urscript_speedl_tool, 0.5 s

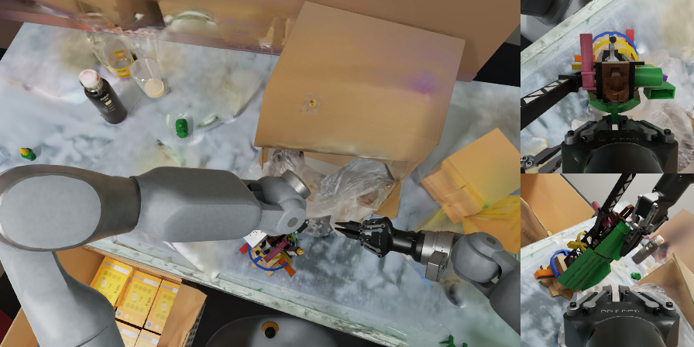R 186 949 213, -87 38 31, -2 -66 75, 11. L 79 938 233, 18 97 16, -66 0 75, 9. Camera 1158, 0 94 34, 100 0 0

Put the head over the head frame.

speedl(in_tool([0.000, -0.001, 0.000, 0.00, 0.00, 0.00]), a=5) # right
rq_move(226) # right
speedl(in_tool([0.003, 0.000, -0.026, 0.00, 0.01, 0.00]), a=5) # left
rq_move(195) # left
